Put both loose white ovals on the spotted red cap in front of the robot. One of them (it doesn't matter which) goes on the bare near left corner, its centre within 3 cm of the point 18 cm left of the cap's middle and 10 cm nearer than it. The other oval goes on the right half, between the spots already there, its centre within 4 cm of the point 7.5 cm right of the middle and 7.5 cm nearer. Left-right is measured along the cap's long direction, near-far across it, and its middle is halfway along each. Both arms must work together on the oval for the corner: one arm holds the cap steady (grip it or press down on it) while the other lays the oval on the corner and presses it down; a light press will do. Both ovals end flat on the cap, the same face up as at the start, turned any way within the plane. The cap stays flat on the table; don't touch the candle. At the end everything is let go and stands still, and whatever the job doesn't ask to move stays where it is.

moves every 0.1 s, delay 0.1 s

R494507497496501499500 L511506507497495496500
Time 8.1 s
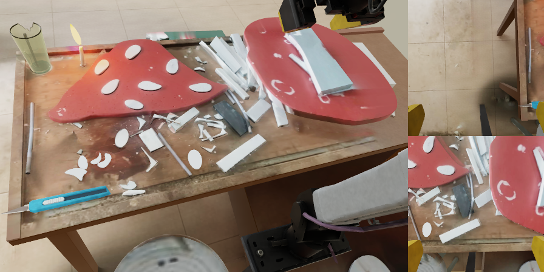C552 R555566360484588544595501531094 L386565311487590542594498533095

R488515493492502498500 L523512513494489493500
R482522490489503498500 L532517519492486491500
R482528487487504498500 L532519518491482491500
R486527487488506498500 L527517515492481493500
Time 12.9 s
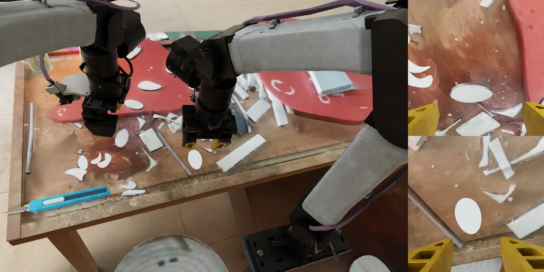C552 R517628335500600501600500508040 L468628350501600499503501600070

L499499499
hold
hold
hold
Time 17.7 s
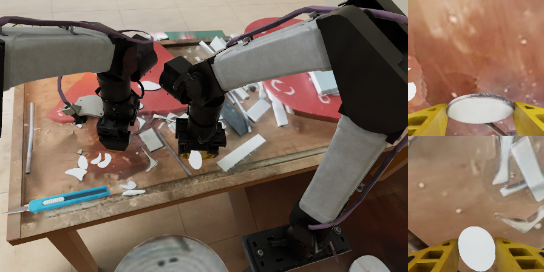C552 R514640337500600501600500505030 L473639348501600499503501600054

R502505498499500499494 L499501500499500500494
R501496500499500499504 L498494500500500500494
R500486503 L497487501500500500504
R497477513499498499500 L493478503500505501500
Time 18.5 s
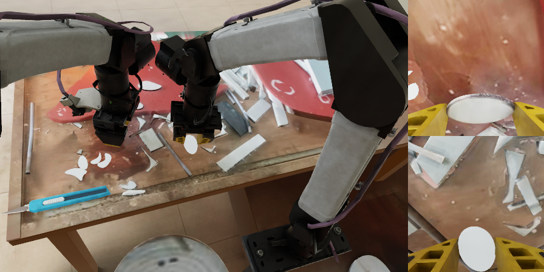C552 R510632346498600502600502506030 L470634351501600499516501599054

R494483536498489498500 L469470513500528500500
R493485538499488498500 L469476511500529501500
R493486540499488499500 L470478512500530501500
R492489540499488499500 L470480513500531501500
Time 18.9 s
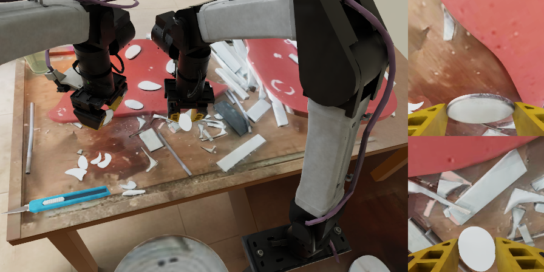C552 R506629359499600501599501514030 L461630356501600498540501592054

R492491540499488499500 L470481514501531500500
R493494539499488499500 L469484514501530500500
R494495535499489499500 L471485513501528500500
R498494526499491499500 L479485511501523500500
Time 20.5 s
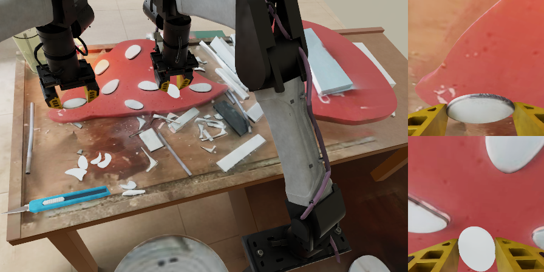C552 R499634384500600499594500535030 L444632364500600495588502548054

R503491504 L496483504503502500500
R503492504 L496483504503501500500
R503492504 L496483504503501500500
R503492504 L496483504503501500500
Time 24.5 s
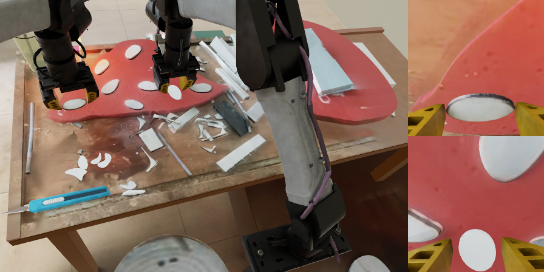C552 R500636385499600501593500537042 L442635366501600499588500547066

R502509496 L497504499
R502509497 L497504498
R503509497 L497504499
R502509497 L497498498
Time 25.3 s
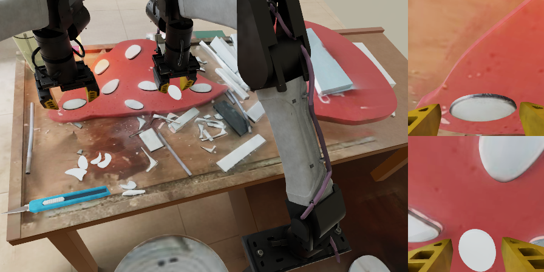C552 R500636385499600501593501537042 L442634366501600499588500547066

R502509496 L500492498499501500460
R502509496 L501494498499501500478
R502509497 L501495499
R502509497 L501495499
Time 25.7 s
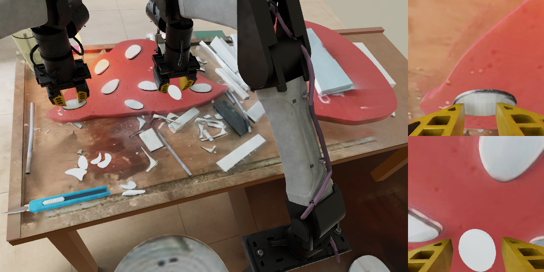C552 R500636385499600501593501537042 L442633366500600498589500547025

R502509497 L501496500
R502509497 L501497500
R502509497 L501502499
R502509497 L501508499
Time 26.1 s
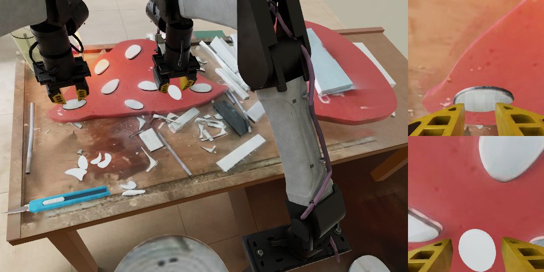C552 R500636385499600501593501537042 L442632366500600499589500546025

R501509497 L500510498
R502509497 L500513498
R502509497 L500515499
R501508497 L501515500
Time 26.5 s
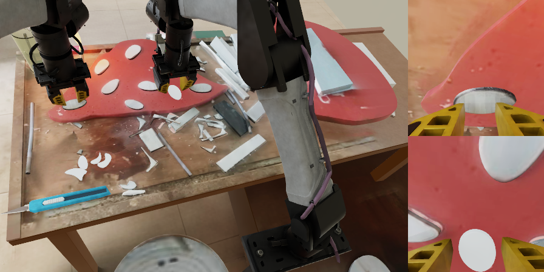C552 R500636385499600501593501537042 L441633366500600498589501546025

R501508497 L501514501
R501508497 L501513500
R501508498 L501511500
R501508498 L501510499
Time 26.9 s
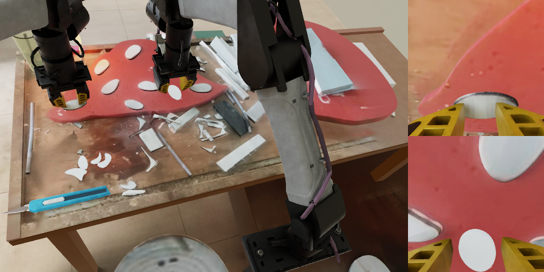C552 R500636385499600501593501537042 L441635366500600498589500546025

R502508498 L500509499
R502508498 L500509498
R501508498 L501509498
R501508498 L501508498
R501508498 L500508498
R501508498 L500508498
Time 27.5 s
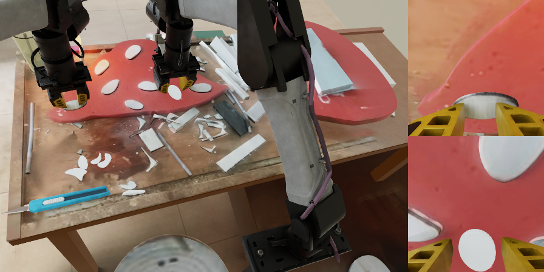C552 R500636385499600501593501537042 L441635366500600499589500546025

R501508498 L501507498
R501508498 L500507498
R502508498 L500507498
R501508498 L500507498
R501508498 L501507498
R501508498 L501507498
R502508498 L500507498
R502508498 L500507498
R501508498 L501507498
R501508498 L500495498
R501508498 L500482497
R502496497 L498466494499500500512
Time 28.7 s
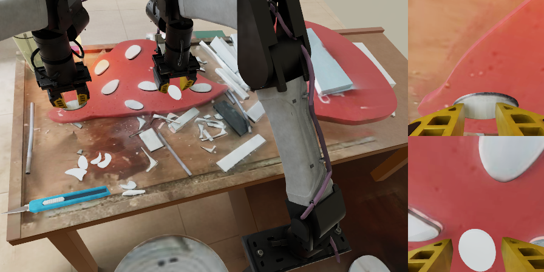C552 R500636385499600501593501537042 L441634366500600499589500546025

R502483497 L497452491499500500512
R505467494498500499508 L495446485499500500524
R508451491499500499508 L493441481500500500517
R511441488500500501515 L491441477501499500526
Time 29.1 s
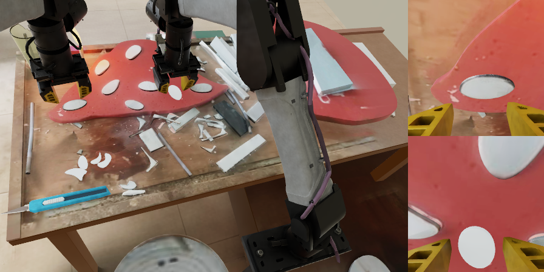C552 R501634383501600498593500537049 L441627363500600496589502546053

R512433488502500502511 L490442478503499500517
R510434491504500503516 L492455483502499500509
R507440495506499504510 L494470488
R505450497506499505505 L496482493
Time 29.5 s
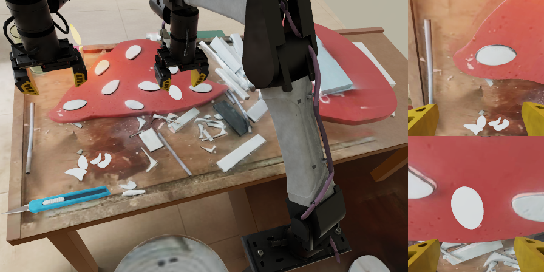C552 R504625379503600495593499536069 L439615359500600497588501547070

R504457498506499504500 L497485496
R505460498505499504500 L497485497
R505461497505499504500 L497485498
R505462496505499504500 L498486499
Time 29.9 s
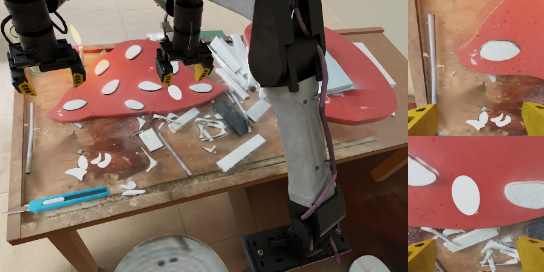C552 R506622379503600495593499536069 L439615357500600495588502547070

R503464497505500504500 L499487501503500499500
R501466499505500504500 L500489501503500499500
R500468500505500504500 L500491501
R500468500505499504500 L500495501
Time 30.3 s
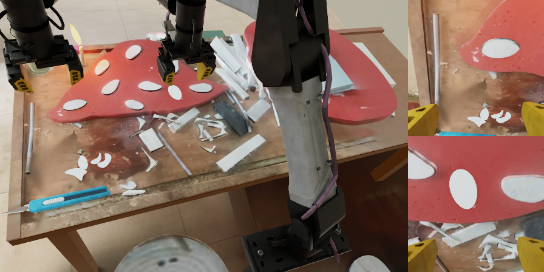C552 R506621378503600495593499536069 L438612357500600498588501547070

R500468501505500504500
R499470502506500504500 L501502501
R498476503505500504500 L501502501
R498486502503499503500 L501502501
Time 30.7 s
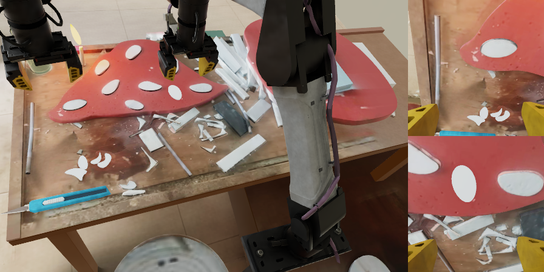C552 R506614378500600499593500536069 L438611358500600498588500547070

R499497501 L501502500
R500504500 L501503500
R500505500 L501503500
R500505500 L501503500
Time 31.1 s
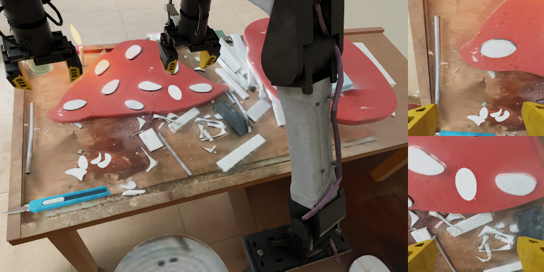C552 R506612378499600501593500537069 L438611358500600499588500547070

R500505500 L501503500
R500505500 L501503500
R500505500 L500503500
R500505500 L500503500
R500504500 L500503500
R500504500 L500503500
R500504500 L500502499
R499504500 L500502499
R499504500
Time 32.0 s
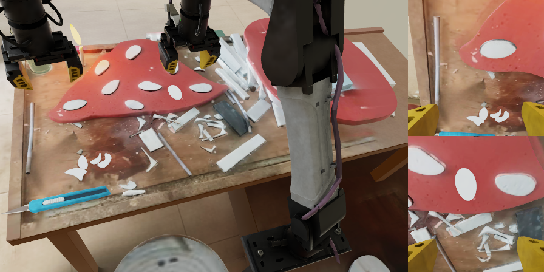C552 R507612378499600501593500537069 L438612358500600498588500547070

R500504500
R500503500
hold
hold
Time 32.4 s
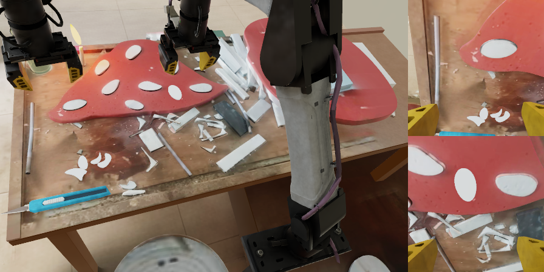C552 R507613378500600500593500537069 L438612358500600498588500547070

hold
hold
hold
hold
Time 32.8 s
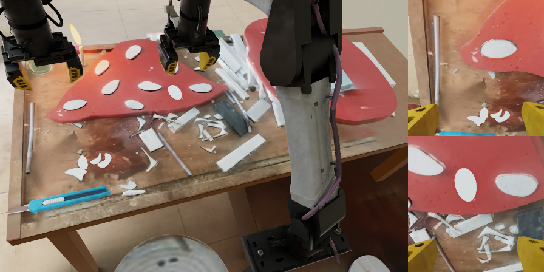C552 R506613378500600500593500537069 L438612358500600498588500547070

done
